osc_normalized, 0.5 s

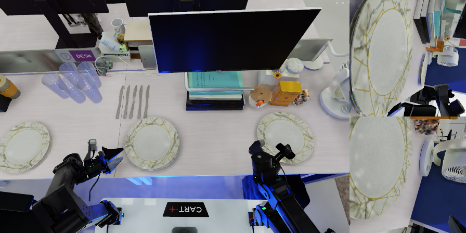R 228 -378 119, 64 -64 -42, 30 -30 91, 87. L 233 276 93, 53 -79 -31, 18 -26 95, 87. Camera 7 11 927, 43 4 -90, 0 -100 -4

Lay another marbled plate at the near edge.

[-0.002, 0.000, -0.001, 0.000, -0.004, 0.001, -1.00, -0.033, -0.016, -0.065, -0.003, 0.003, -0.005, -1.00]
